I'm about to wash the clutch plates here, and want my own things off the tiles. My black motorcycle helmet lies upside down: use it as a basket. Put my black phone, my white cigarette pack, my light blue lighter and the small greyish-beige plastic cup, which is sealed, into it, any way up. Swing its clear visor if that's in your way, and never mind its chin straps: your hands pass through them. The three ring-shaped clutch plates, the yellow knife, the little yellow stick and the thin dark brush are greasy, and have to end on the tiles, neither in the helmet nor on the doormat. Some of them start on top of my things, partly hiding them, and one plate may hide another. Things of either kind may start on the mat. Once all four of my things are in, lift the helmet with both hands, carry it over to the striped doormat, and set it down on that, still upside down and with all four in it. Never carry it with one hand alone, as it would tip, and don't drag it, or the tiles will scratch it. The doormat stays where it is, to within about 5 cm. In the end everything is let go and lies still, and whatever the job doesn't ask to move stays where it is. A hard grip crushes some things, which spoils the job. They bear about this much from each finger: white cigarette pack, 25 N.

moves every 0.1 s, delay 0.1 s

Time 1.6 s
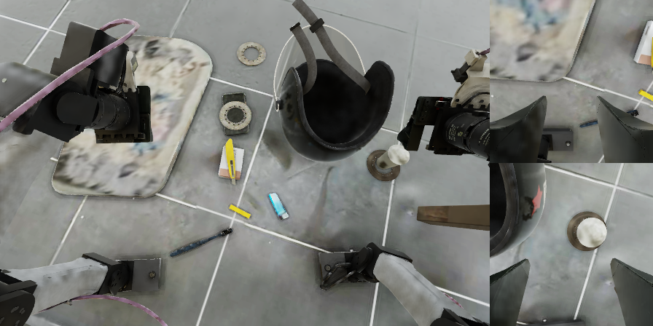C572 R595627307507577564600498493083 L448626307499592539600500503050

R506515497504500501500 L525517503498496501500
R507517499506501500500 L529518504499496500500
R509522498506501500500 L536522505498496500500
R505516497504500500500 L526518503498497501500
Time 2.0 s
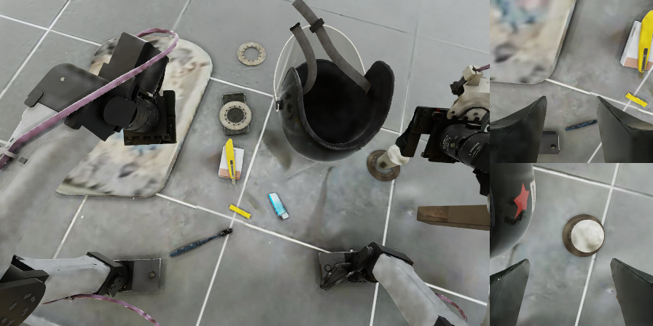C572 R597633306508574567599498490083 L458633308498593536600500505050

R506516498504500500500 L526517504498496501500
R507517499506501500500 L529516506500496500500
R509522498506502500500 L537519507499497500500
R505517497504501501500 L529512507
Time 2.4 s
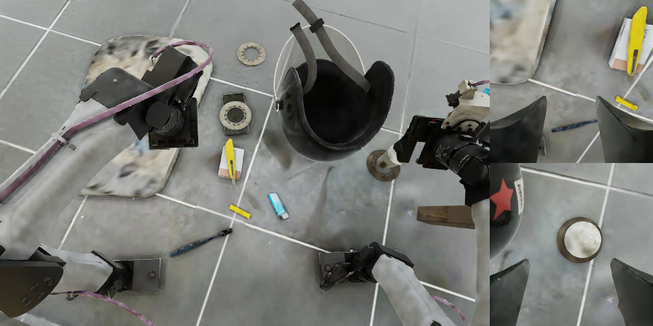C572 R600640306510571570599499487083 L467641308496595531600502507050

R504516498504500501500 L530510509501497499500
R506517500506501500500 L533509511502497498500
R507521500506501500500 L540514511502497498500
R504517499504501501500 L531511508501498498500
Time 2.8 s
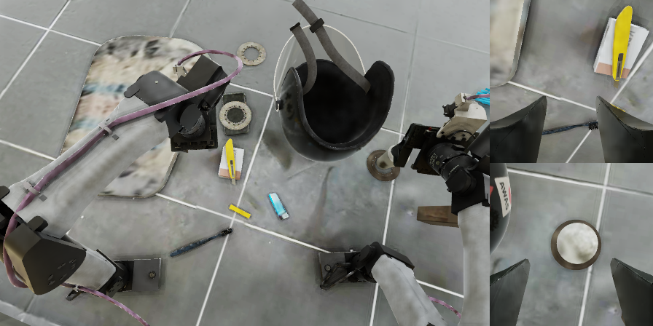C572 R603647306512567573599499484083 L476647309495596528600503508050

R502512499503500501500 L527510508501497498500
R502508500504500500500 L525507510502497498500
R503508500504501500500 L527509509502498498500
R502507500503501500500 L525509507
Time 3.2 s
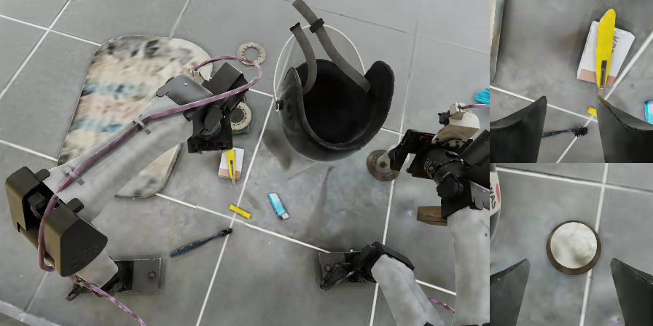C572 R604651306513565575599500483083 L482653310494596526599503510050

R502505500 L521506507502499498500
R502504500503501501500 L519502507502499498500
R502503500 L517501507502499498500
R501503500 L516501506
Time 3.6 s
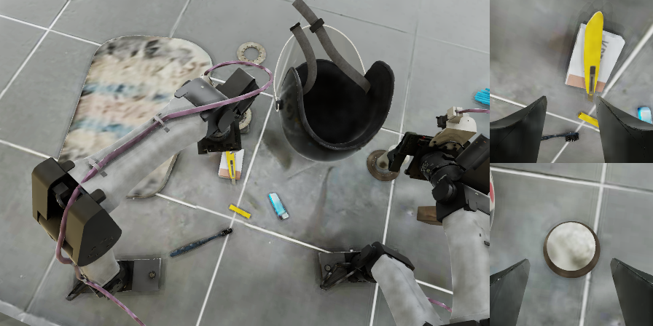C572 R604653306514564575598500482083 L486656311494597525599504511050

R501503500 L515502505
R501504501503501501500 L515502505501500498500
R501504500 L515502505
R500503500 L513500505502500497500
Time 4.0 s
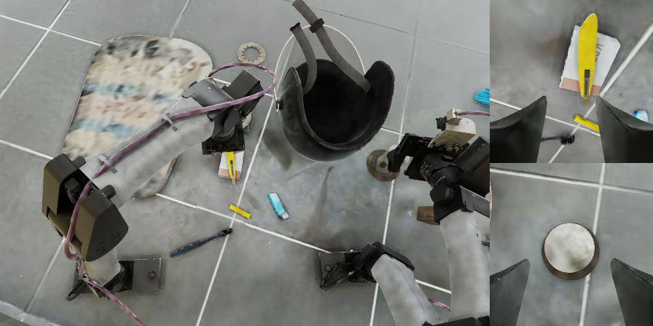C572 R605655306514563576598500482083 L487659311493597524599504512050

L512498504502500497500
L511496503
L509496502
L509496502
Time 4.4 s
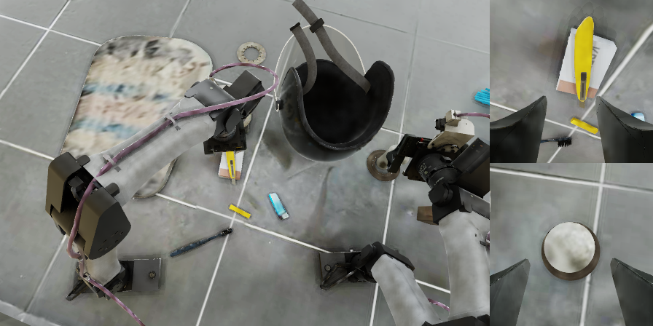C572 R605655306514563577598500482083 L488659312494597524599503512050

L509496502
L508496503
L506498502
L503500501
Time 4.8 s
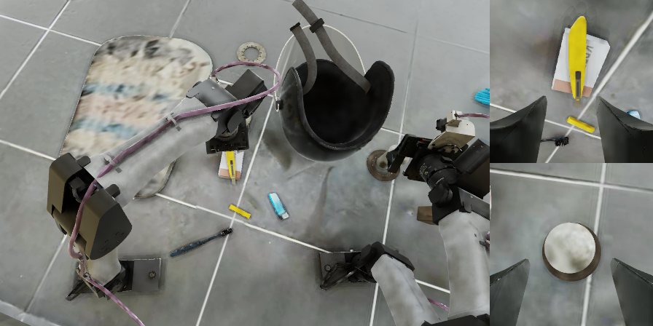C572 R605655306514562577598501481083 L490658312496597525599501512050

L501500501
hold
hold
hold
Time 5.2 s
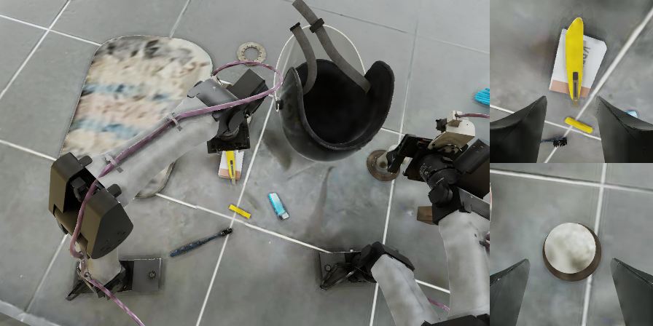C572 R605655306514562577598501481083 L491658312496597525599501512050

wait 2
R501506501 L500507500
R501512503 L501513500
R501522504 L500524499500499500500
R500528505 L497533495
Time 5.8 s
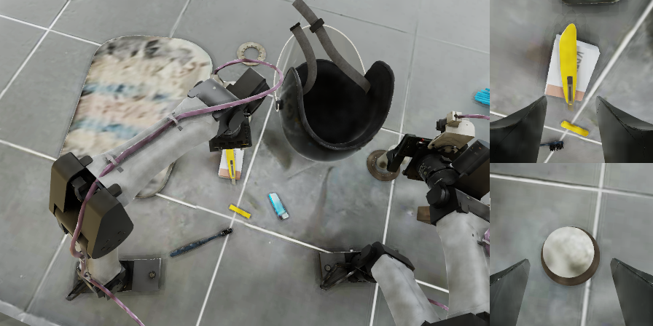C572 R606657308515560579598500481083 L493659315499596529599497512050

R499529504497500502500 L494535492497498503500
R498521502 L494527492497499504500
R498517501 L493522492497499503500
R499515503 L493520494498500503500
